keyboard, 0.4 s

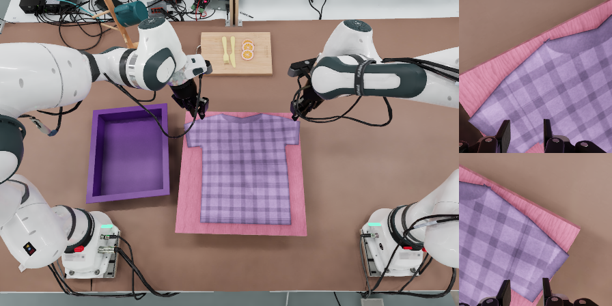R 233 851 456, -21 96 -19, 86 27 43, 35. L -121 849 462, 22 95 -21, 86 -29 -42, 35. Camera 1038, -1 94 35, 100 1 0

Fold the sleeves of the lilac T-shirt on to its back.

R> d3 f3 s15 i3 e13 l6 L> a11 f3 s20 i3 q14 j6
